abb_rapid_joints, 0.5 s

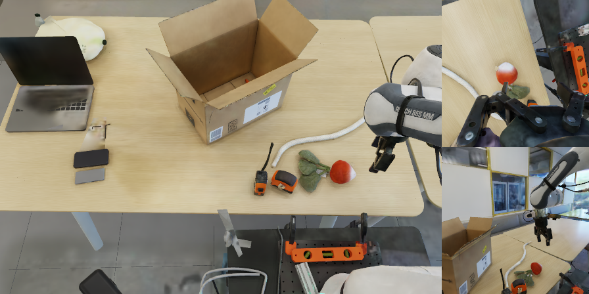R joints -1 -15 -10 -153 -7 128 -76, 350 -78 221, -17 -2 -98, -93 34 16, 87. Camera -5 343 972, 46 0 -89, 1 -100 1
MoveAbsJ [-0.9,-15.1,-10.4,-152.7,-6.6,128.1,-76.4], vmax, fine, tool0;
g_MoveTo 86.8;

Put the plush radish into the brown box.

MoveAbsJ [2.9,8.1,-11.3,-149.7,3.4,150.3,-96.2], vmax, fine, tool0;
g_MoveTo 87.0;
